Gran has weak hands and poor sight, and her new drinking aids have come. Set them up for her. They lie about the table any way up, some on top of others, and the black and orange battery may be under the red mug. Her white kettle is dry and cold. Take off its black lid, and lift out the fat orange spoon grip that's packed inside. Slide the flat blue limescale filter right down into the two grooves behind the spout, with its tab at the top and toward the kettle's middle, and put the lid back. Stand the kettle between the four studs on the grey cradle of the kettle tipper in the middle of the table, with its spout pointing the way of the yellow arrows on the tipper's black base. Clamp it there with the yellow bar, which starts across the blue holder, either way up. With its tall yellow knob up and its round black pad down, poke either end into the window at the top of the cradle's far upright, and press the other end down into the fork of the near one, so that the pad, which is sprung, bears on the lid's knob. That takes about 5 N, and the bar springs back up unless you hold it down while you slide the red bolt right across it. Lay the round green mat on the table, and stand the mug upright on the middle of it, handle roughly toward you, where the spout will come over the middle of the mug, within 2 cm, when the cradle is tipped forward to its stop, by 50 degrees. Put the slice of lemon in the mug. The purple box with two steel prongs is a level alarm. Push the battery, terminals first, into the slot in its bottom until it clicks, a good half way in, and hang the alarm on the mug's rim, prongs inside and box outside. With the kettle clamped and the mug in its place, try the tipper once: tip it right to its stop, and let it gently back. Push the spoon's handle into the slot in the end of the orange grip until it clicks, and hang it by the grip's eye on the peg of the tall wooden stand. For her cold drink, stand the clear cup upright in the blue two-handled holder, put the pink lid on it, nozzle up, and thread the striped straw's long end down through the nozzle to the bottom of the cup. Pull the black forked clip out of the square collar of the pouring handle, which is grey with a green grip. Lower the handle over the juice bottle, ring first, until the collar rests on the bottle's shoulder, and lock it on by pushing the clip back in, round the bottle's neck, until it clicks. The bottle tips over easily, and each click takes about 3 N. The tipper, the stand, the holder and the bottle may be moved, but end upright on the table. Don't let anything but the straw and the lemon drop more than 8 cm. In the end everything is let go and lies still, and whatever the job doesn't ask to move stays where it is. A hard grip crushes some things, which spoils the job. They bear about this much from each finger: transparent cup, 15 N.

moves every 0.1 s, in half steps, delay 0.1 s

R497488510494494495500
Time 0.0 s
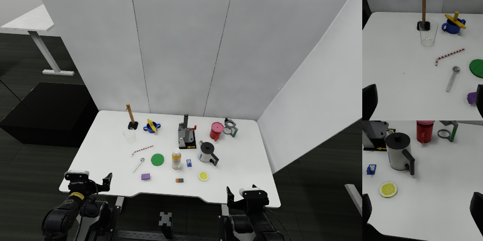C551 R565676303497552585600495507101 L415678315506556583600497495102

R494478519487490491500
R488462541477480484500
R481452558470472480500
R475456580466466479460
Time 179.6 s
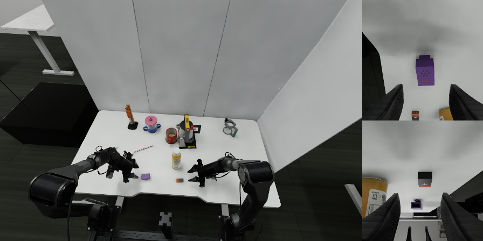C551 R514725330430572499502501400041 L446716333538592504491499600047

R497502492 L506524497
R497500494 L502510496
R498500496 L501506494
L501506492
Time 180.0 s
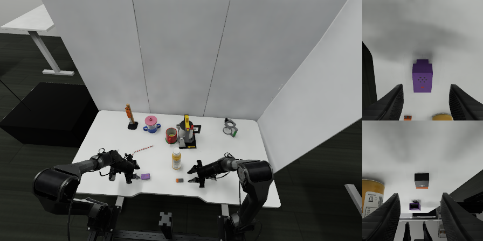C551 R514725329430572498503500400041 L447720334538592507485499599047

L501506494
L500504496
hold
hold
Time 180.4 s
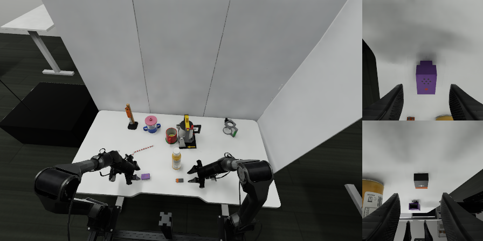C551 R514725329430572498503500400041 L448721333538593505487500599047

hold
R484514499 L508522501
R468530499 L516542503
R458540502 L522554504
R460544505 L525554506
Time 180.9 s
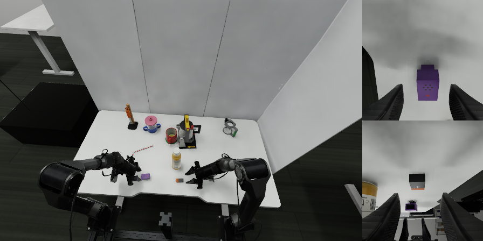C551 R510728328429571496505499400041 L449725332537593504487500599047

R471534509 L519540506
R479526512 L512528505
R489514513 L508514503
R497508514 L504506502
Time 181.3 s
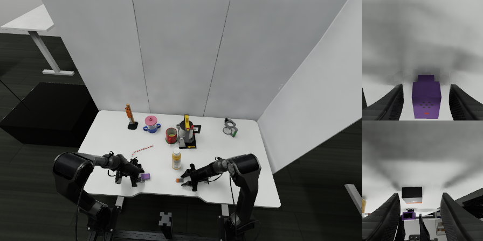C551 R505733327429571495505498400041 L452732333537593506487499599047

R501502516
R501502514
R501502514
R503502514
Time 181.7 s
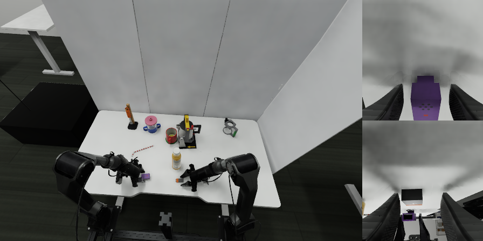C551 R505733327429571496504498400041 L452732334537593506487499599047

R503500512504502500467 L500500500500500500466
R501500508502502500467 L500500500500500500466
R500500504500502500482 L500500500500500500480
R502500502500502500488 L500500500500500500486
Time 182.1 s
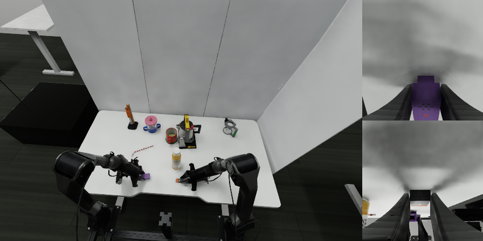C551 R505734328430571497504500400020 L452732334537593506487499599027

R502500502500500500488 L500500500500500500486
R500500500500500500488 L500500500500500500486
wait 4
R502478502 L502480502
R502458502502498500490 L502462504
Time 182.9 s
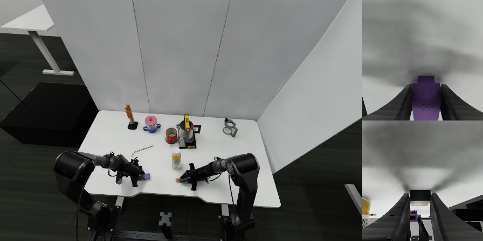C551 R505734328430571497503500400020 L452732333537593506486499599027

R521434530520494498490 L519434538512506497490
R539418557538490495490 L537412575526514496490
R553410582549494486490 L553402604538518495490
R558410593552502477490 L560402613542518494490
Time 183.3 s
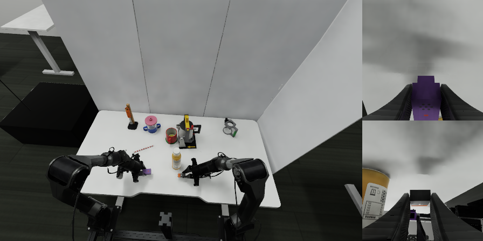C551 R508724334431572504506512401020 L455723340538592511491492599027

R552404596550514476490 L564400613544518494490
R546396596548522478490 L566396611544518494490
R532384592543526488490 L569392604546518494490
R522376586542528494490 L571390600546516494490
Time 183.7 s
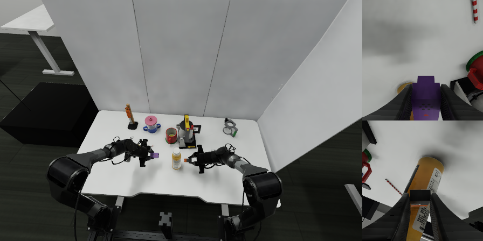C551 R516709350441576529503538408020 L466708358543586528501468595027

R511368577538522503490 L572386590544516494490
R502364572537518507490 L574380588545514492490
R489376563531508509490 L574386572541510492490
R479388554527502510490 L575396558536508493490
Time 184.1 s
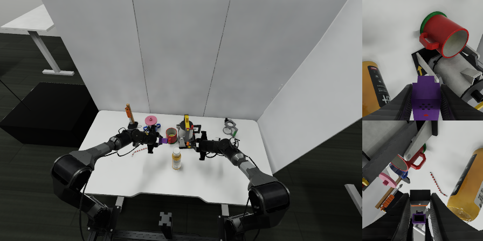C551 R518689364445567550491555417020 L479691372549576542509447585027

R463426537519498506490 L569426534524504494490
R452460520510498503490 L564452517516502497490
R463488509 L539472509510500497490
R482496506 L519478508506498497490
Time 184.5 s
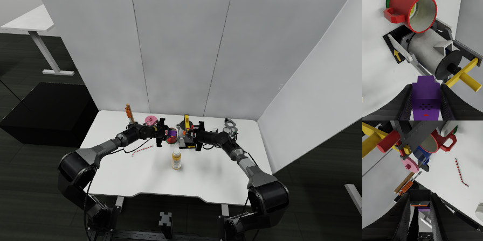C551 R512678370442560556489562422020 L490682376552571548511439578027

R497496506 L507478511506498497490
R499492506 L505476512506498495490
R500492504 L503478510506500497490
R500492504 L503480510506500497490
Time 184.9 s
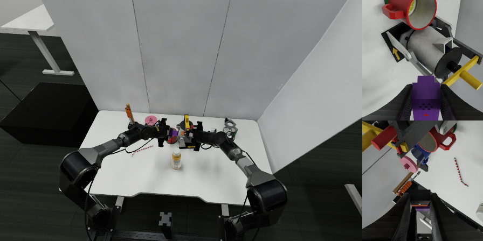C551 R510678370443560556489562422020 L491682376552570549510438578027

R500494504 L503482508506500497490
R500494502 L500488504
R500496500 L498492504
L500494502
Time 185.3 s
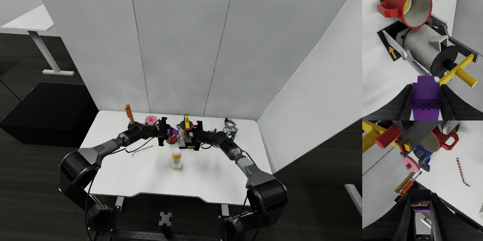C551 R510678371443560557489563423019 L491681377552569550509437577027

L498494502
L498496502
L498496500
L498496500
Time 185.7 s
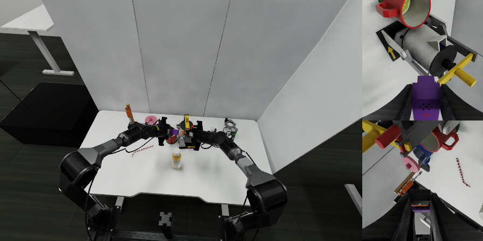C551 R510678371443560557489563423019 L492680377552569550510437577027

hold
R494500501500496498490
R488502503499494494490
R484504503498496496490
R480510502496496496490
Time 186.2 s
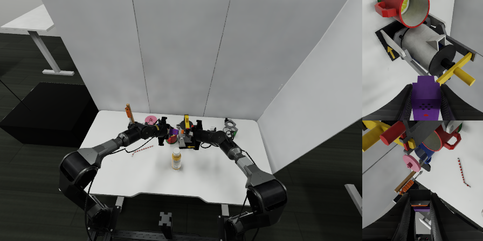C551 R510677371443559557491564424019 L492680377553569550510436577027

R486512499496498498490
R492510499
R496508500
R498508500
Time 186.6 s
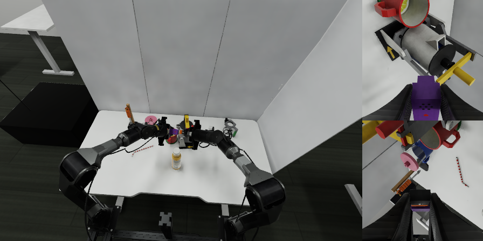C551 R508677371443560556493564423019 L491680377553568550510436576027

R494508503
R490508503
R486508503
R486506505
R486504505
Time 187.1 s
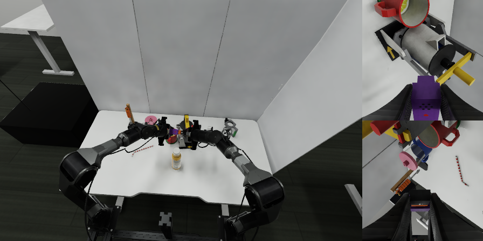C551 R506678371443561555492563423019 L491680377553568550510436576027

R486504505
R490504503
R494504503
R496502502
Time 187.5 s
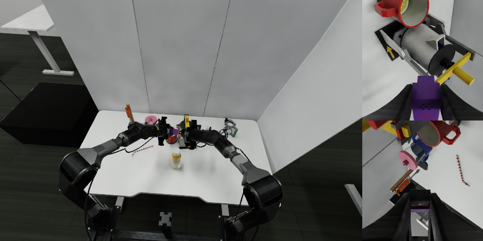C551 R504678372443561555492563423019 L491680377553568550509436576027

R498504502
R498504502
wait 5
R492502503500498500490
R482502504500498502490
R478502504
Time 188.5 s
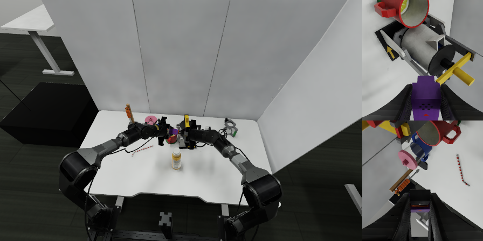C551 R503678372443561555493563423019 L491680377553568551509436576027

R478502504500498502490
R480502504
R478500502498498504490 L504500498
R482500500 L508498495
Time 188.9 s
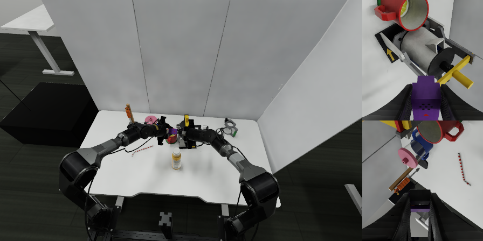C551 R500679373442560555493564423019 L490680378552569551509436577027

R488500499 L508498495
R494500499 L506498495
R496500498 L504498498
R496500498 L504498498
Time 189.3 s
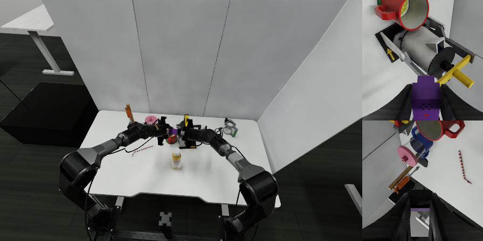C551 R499679373442560555493563423019 L491680377552569551509436576027

R496500498 L504498498
R496500498 L504498498
R496500498 L504500498
R496500498 L504500498
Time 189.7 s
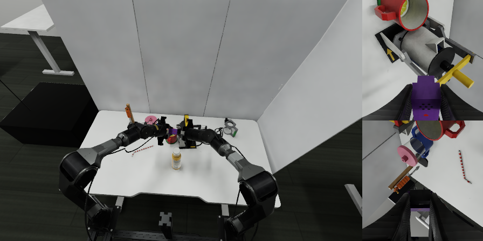C551 R499679373441560554493563423019 L490680377552569551510436576027

L504498498
R498500498 L504498498
L504500498
L504500498
L504500498
L504498498
L504500498
hold
R504500498
R508500495
R508500495500498500514
R508500495500500500514
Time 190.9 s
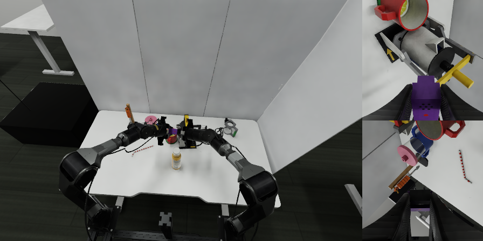C551 R499679374441560554493563423021 L491680377552569551509436576028

R508500495500500498509
R506502495 L491500509
R506502495 L491500509
R506502495 L491500509
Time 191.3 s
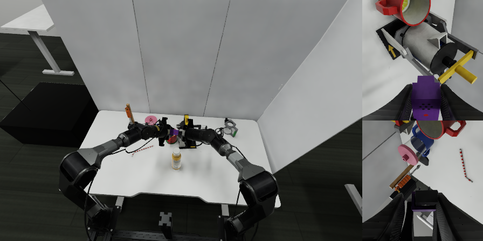C551 R499678374441559554492563423032 L492680376553569550510436576028

R506502495 L493500509
R504502496 L493500509
R504502496 L493500509
R504500498 L493500507
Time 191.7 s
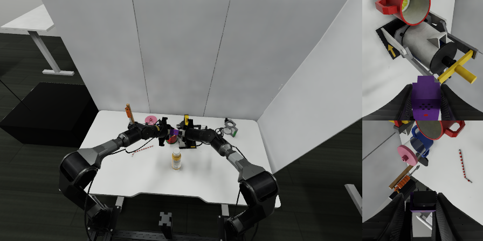C551 R499679373441560554493563423032 L492680376553568550510436577028

R504500500 L492502505
R504498502 L494502503
R504498502 L494502503
R504500502 L496502502
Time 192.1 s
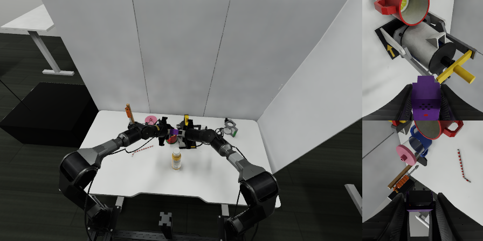C551 R499679373441560554493563422032 L492679376553568550510436576028

hold
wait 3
R513486489 L495504508513506509490
R528472475 L489506517526512518490
R546464470513490485500 L480512526545524532490
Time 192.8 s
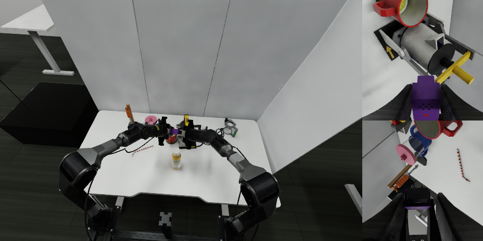C551 R500678372441560554493563423032 L491679377552568552511434575028

R558466471525480468500 L473518530560534541490
R553482489540468446500 L469524531566542548490
R543498508546460434500 L465524531569544552490
R532506523550456427500 L461528532569548554490
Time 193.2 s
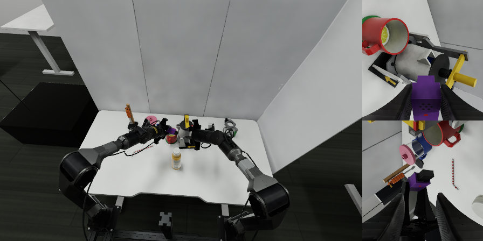C551 R508673368445562556515573433032 L487683382549562562539421547028

R525502532554454427500 L460532530567550556490
R519502536554452427500 L460540528565556557490
R516502541552450425500 L462548523561558557490
R512496545552450425500 L468552519557564553490
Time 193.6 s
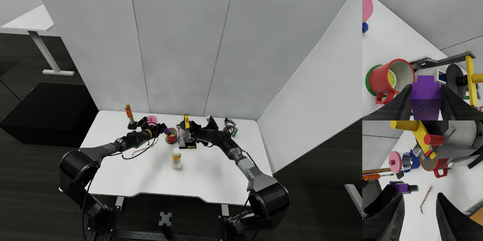C551 R514674371456567560560572464032 L479689387549552570571429503028

R510492545554450425500 L471554515557566551490
R506488546552450425500 L479552510554572545490
R504486546552450425500 L486550505554576542490
R500482548550448425500 L498546500551578534490
